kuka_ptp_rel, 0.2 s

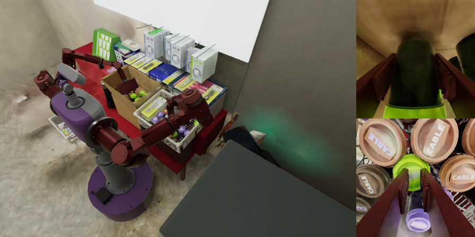R joints 28 64 -39 -104 106 60 -54, 401 -283 85, 8 -1 -100, 86 50 6, 13. L joints -6 42 24 -96 -134 53 -103, 473 223 41, -14 -62 -77, 97 -23 0, 43. Camera -185 -802 1137, 50 41 -76, 63 -77 0

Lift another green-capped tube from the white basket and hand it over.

R: PTP_REL {A1 0.55, A2 -0.32, A3 -0.01, A4 -0.40, A5 0.24, A6 0.21, A7 -0.06}
R: GRIP(12.6)
L: GRIP(34.6)
